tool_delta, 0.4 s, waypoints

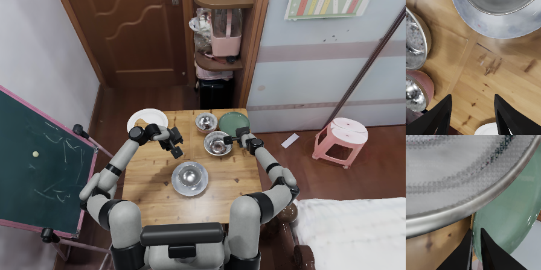R 192 1121 750, -14 78 61, -17 -62 76, 8. L -130 994 615, 30 94 15, -83 34 -43, 44. Camera 1148, -1 83 56, 100 1 0

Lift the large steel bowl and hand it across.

R509495462503503495520 L500500500500500500501
